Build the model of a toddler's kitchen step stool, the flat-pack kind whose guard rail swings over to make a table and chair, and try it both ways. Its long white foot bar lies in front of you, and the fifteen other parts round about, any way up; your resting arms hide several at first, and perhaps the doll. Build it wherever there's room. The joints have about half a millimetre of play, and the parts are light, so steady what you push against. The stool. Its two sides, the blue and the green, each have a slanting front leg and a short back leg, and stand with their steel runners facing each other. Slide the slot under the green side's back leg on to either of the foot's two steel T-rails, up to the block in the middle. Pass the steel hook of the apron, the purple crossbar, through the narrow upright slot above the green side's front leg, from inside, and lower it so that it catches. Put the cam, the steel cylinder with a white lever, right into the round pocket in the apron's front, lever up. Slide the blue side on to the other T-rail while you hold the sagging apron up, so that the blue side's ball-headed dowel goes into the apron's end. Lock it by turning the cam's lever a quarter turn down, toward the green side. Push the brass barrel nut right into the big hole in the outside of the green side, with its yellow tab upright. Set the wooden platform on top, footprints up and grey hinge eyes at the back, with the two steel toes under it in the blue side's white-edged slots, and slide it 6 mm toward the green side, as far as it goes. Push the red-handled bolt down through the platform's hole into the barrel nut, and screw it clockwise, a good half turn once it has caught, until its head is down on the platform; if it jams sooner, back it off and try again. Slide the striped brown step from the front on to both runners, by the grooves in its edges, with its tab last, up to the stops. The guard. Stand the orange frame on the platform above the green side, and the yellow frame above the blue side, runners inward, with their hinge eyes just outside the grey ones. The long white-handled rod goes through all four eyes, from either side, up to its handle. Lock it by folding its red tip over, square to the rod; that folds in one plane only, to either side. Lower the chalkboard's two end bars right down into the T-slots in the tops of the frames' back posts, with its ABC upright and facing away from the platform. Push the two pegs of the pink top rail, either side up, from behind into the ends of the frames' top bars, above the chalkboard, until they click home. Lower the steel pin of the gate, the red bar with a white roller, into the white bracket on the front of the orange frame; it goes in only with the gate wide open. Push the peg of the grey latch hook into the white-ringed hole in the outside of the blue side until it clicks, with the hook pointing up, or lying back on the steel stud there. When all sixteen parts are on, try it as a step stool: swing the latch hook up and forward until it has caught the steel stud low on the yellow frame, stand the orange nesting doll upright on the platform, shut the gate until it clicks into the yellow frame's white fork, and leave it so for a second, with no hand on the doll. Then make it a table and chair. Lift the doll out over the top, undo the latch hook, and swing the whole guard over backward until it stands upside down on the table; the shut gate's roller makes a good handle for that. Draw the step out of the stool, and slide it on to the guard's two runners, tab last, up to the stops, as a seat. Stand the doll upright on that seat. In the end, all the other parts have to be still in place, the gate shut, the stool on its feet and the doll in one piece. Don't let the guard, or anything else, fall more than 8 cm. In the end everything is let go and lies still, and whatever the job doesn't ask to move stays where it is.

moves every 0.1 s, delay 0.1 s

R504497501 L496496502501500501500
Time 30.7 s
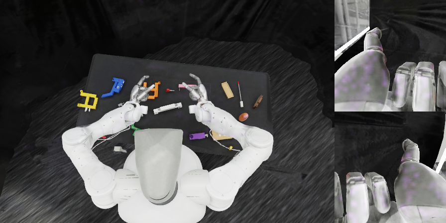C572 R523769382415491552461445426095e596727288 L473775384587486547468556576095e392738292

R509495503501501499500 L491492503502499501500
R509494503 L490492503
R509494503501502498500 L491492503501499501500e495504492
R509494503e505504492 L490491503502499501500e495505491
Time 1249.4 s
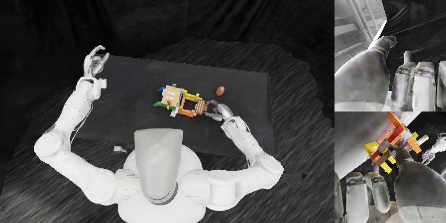C572 R556807354420555524472501404037e605739260 L420726404580485559444518581032e377718283

R498499501
R497499501
R497500501
R497500501
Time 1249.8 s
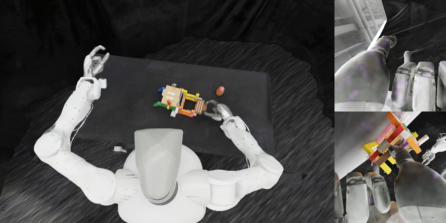C572 R556807355420555524472501404037e605739261 L420726404580485559444518581032e377718283

R496500501
R496499501
R496499501
R497499501
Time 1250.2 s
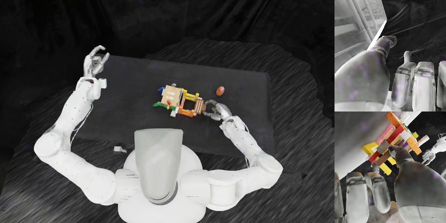C572 R554807355420556524472501404037e605739261 L420726404580485559444518581032e377718283

R497499501
R498499501
R498499501
hold
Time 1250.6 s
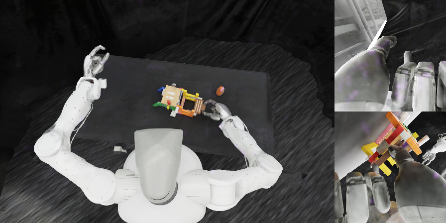C572 R554807355420556524472501404037e604740261 L420726404580485559444518581032e377718283

Re499503496
Re499503496
hold
hold
hold
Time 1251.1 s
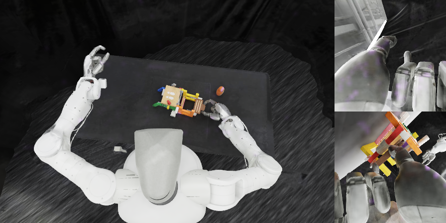C572 R553807355420556524472501404037e604740261 L420726404580485559444518581032e377718283

hold
hold
hold
hold
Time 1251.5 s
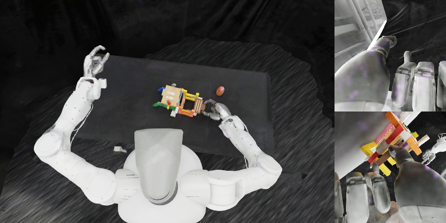C572 R553807355420555524472501404037e604740260 L420726404580485559444518581032e377718283

R498500500
R496500501
R494500502
R494500502
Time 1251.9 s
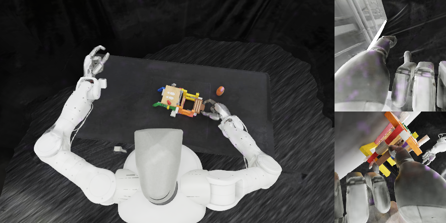C572 R552807355420556524472501404037e604741261 L420726404580485559444518581032e377718283

R495500502
R495499502
R495499502
R495500502
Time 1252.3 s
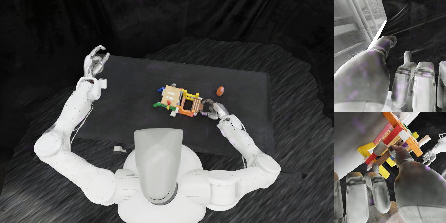C572 R550807356420556524472501404037e603741261 L420726404580485559444518581032e377718283

R497500501
R497499501
R497499501
R497500501
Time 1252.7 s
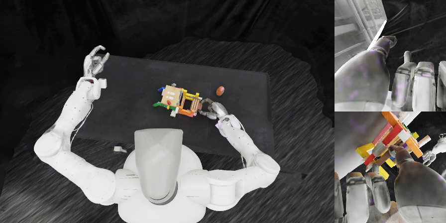C572 R549807357420556524472501404037e603742262 L420726404580485559444518581032e377718283

R497500502
R497499502
R497499501
R497500501
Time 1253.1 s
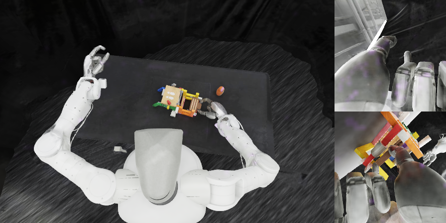C572 R547807357420556524472501404037e603742262 L420726404580485559444518581032e377718283

R496500502
R496499502
R497499501500500499490
R497500501
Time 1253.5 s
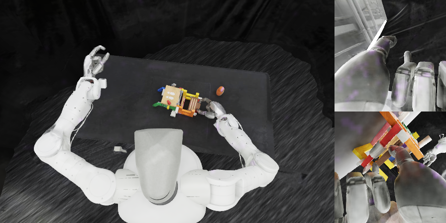C572 R546807358420556524472501404037e602743262 L420726404580485559444518581032e377718283

R497500501
R498500501
hold
hold
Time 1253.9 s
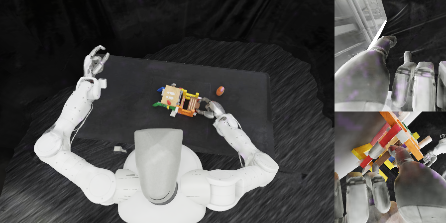C572 R545807358421556524472501404037e602743263 L420726404580485559444518581032e377718283

hold
hold
R500500500500500500514
R500500500500500500510
R500500500500500500510
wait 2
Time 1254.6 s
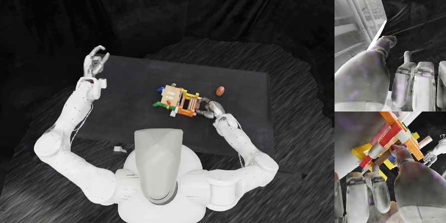C572 R545807358421556524472501404041e602743263 L420726404580485559444518581032e377718283

hold
R501501499500500500513
R502502499500500500513
R502502499500500500507
hold
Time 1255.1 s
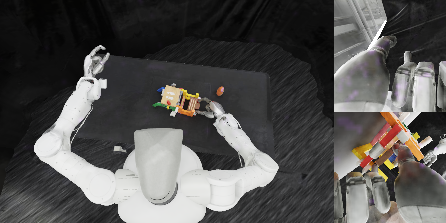C572 R545807358421556524472501404053e602743263 L420726404580485559444518581032e377718283

hold
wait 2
R502497499
R504494498
R507491499
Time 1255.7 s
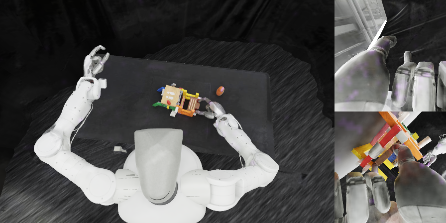C572 R546806357421556524472501404053e603742262 L420726404580485559444518581032e377718283

R508490499
R509489498
R507492498
R506492502500501499500
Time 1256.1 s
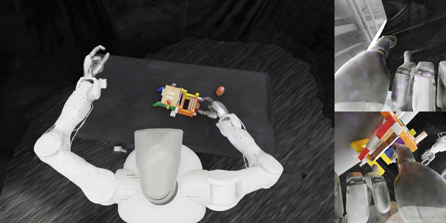C572 R549802357421556524472501404053e605739261 L420726404580485559444518581032e377718283

R507490504500502499500
R508488505500503499500
R508489505
R508489505500503499500
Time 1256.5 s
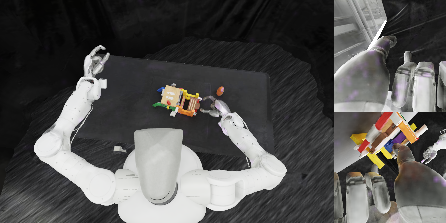C572 R552798358422557526469501405053e607736260 L420726404580485559444518581032e377718283

R505492503
R506494505500502500500
R508494508500504499500
R509493510500505499500
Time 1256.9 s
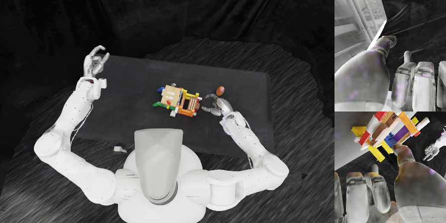C572 R554795360424558529466502406053e608734259 L420726404580485559444518581032e377718283

R509492510500504499500
R509492509500504499500
R509493509500504499500
R509493509500504499500
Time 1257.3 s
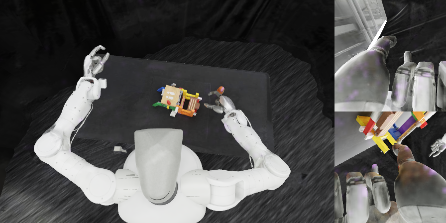C572 R558792364426559534460502408053e608733259 L420726404580485559444518581032e377718283

R507494507500503499500
R507497507499504499507
R510499509499505499507
R511498509500505499500
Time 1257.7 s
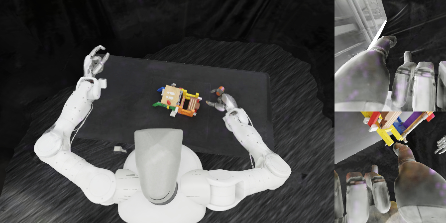C572 R562790367429560537455502411057e609732260 L420726404580485559444518581032e377718283

R511498509500506499500
R511499509499506499500
R511499510499505499500
R511499510500505499500
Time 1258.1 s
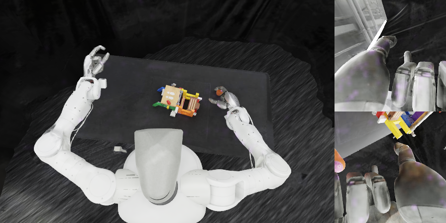C572 R566790370434562542448502415059e608732260 L420726404580485559444518581032e377718283

R511502508500505499500
R511504507499505499500
R511505507499505500500
R511505507500505500500
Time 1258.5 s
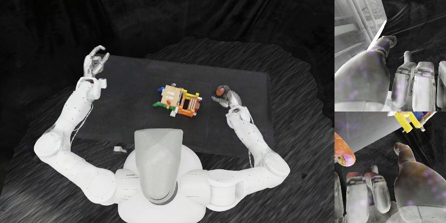C572 R571791373438563546442502419059e608733261 L420726404580485559444518581032e377718283

R511505506499505499500
R511505506499505499500
R511505507500505499500
R507503505500504500500
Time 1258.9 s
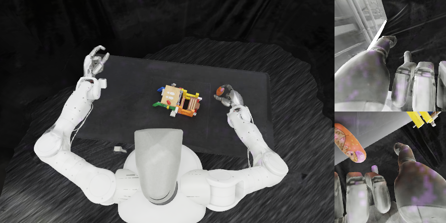C572 R576793376442564550436502423059e607734262 L420726404580485559444518581032e377718283

R506505504499503500500
R508508504499503500500
R507508503499503500500
R506507503500503500500
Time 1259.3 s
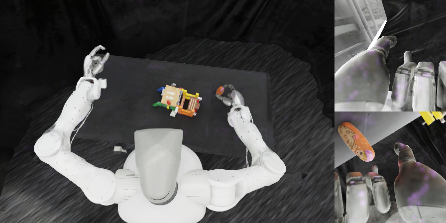C572 R579796377444564553432501427059e606736263 L420726404580485559444518581032e377718283

R506506503500503500500
R505506502499503500500
R505506502
R505505502500502500500
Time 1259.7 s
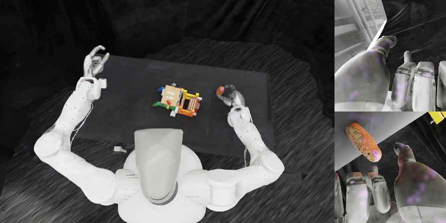C572 R582799378447565554429501430059e605737264 L420726404580485559444518581032e377718283

R504504502500502500500
R504504501e500498504
R503503501499502500500e500498504
R503502502
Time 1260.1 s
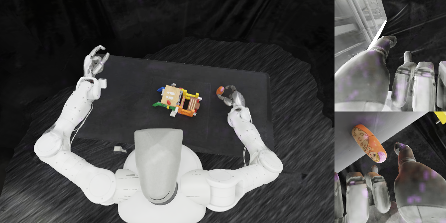C572 R583801379448565555427500431059e604738265 L420726404580485559444518581032e377718283

R502502501
R502502501500501499500
R502502501
R502503501
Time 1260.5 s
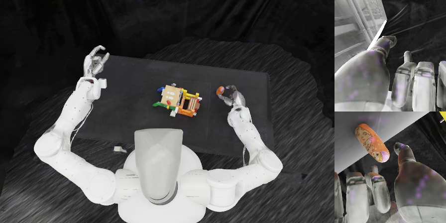C572 R584801379449565556426500433059e604738265 L420726404580485559444518581032e377718283

R502503501
R501502501500501500500
R501502501
R502503500
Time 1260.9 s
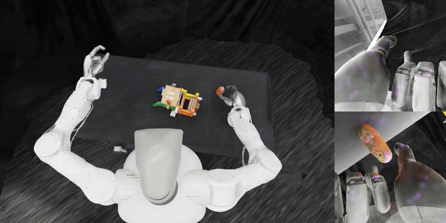C572 R585803380450566557425501433059e603739266 L420726404580485559444518581032e377718283

R502503500500501500500
R501503501
R502503501
R501502500499501500500
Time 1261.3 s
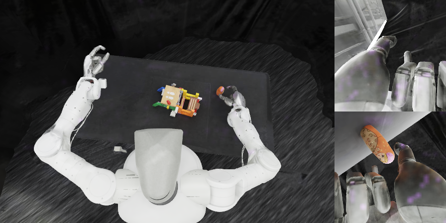C572 R586804380451566557425501434059e603739266 L420726404580485559444518581032e377718283

hold
hold
hold
hold
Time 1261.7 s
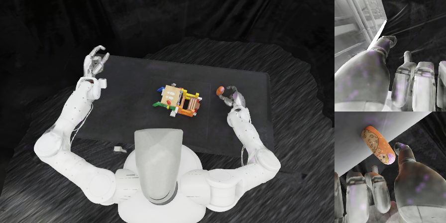C572 R586804380451566557424500435059e603740266 L420726404580485559444518581032e377718283

R499501501501502500500
R497503502501504500500
R495508503500503500500
R495511504
R494512505500502500500
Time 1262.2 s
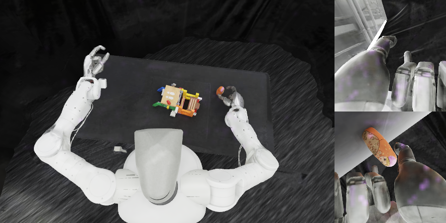C572 R585806381453566559422501438059e601741267 L420726404580485559444518581032e377718283

R496507504
R496507504
R496509504
R494510504
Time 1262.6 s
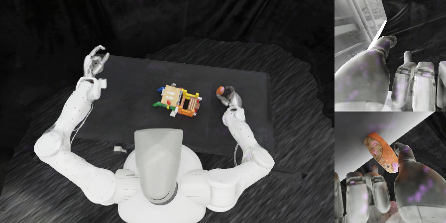C572 R584810383455566560420501439059e598744269 L420726404580485559444518581032e377718283

R496505504500499500495
R497502503500499500495
R499500502500500500489
R499499502500500500492
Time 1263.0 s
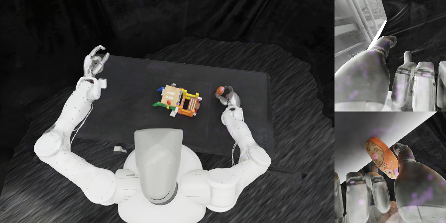C572 R582812384454566560421501439054e596746271 L420726404580485559444518581032e377718283

R499498502500500500494
hold
R499500500500500500460
R500500500500500500460
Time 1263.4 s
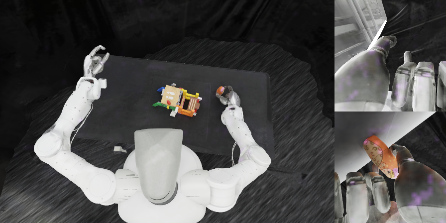C572 R582812385454565560421501439039e596746271 L420726404580485559444518581032e377718283

R500500500500500500471
R500500500500500500471
R500500500500500500471
R500496500
R500492500
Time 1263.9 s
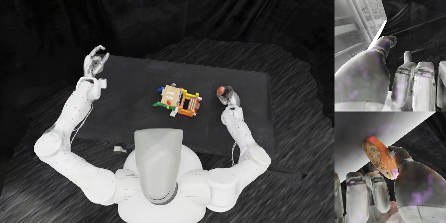C572 R582811385454565560421501439033e596746271 L420726404580485559444518581032e377718283

R500488500
R500486500
R501485500
R501491500
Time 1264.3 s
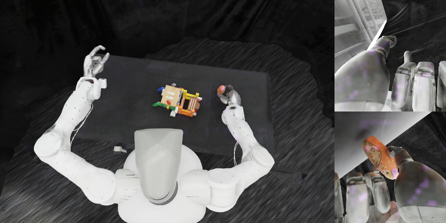C572 R582806385454565560421501439033e599743270 L420726404580485559444518581032e377718283

R501493501
R500491501
R500493500
R500498500
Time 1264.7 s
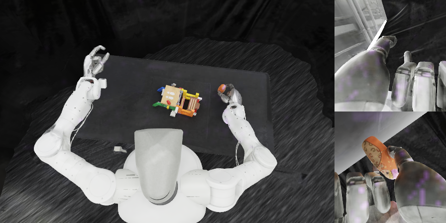C572 R582803385454565560421501439033e600741269 L420726404580485559444518581032e377718283

hold
hold
R497495499500498500490
R495490497500497500490
R495488496500497500490
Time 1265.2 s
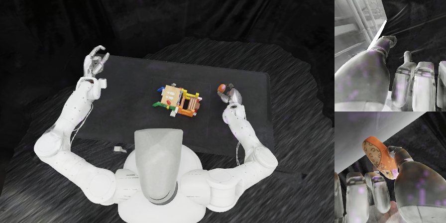C572 R581802384453565559422501438033e601740269 L420726404580485559444518581032e377718283

R494489496499496500490
R493489496499496500490
R493488496500496500490
R492489496500496500490
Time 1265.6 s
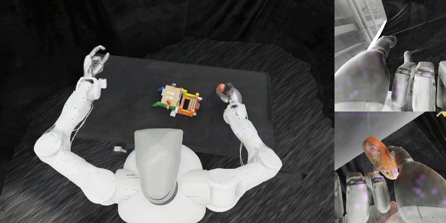C572 R578797383450566556426500433033e604737267 L420726404580485559444518581032e377718283

R492489496500496501490
R493489496499496501490
R493488496499496500490
R495491497
